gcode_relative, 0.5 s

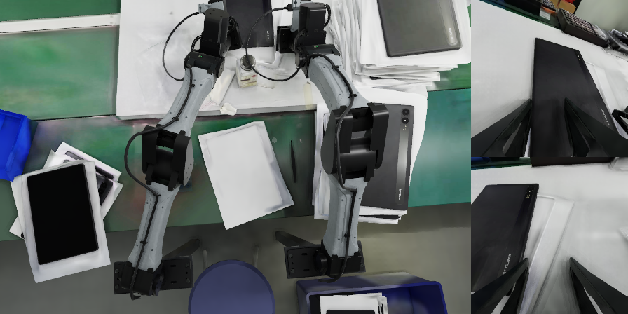R 659 -204 48, 76 7 -65, 5 -100 -5, 59. L 685 -24 52, 81 -27 -52, -9 -93 35, 48. Camera 145 1 766, 20 -2 -98, -8 -100 0

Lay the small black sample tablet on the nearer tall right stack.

T1 G91 G1 X-0.6 Y0.3 Z0.7 A0.0 B0.0 C0.0 S60.3
T2 G91 G1 X0.2 Y0.6 Z-0.5 A0.0 B-0.1 C0.2 S47.4
